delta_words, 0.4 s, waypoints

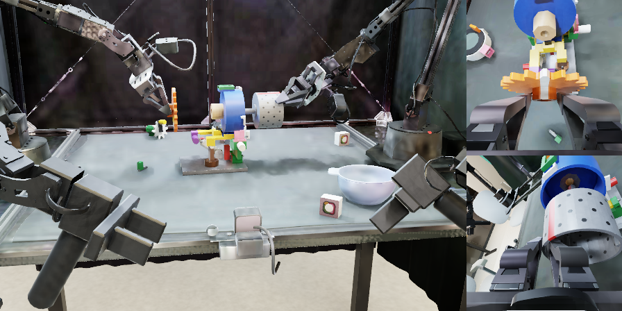R 117 201 1088, -76 37 -54, -17 69 71, 3. L -159 216 1068, 55 80 23, 18 16 -97, 30. Camera 369, 0 30 95, 100 0 0

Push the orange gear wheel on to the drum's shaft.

R left 11 up 3 near 2 tipnear 1 close 3 L right 0 close 30
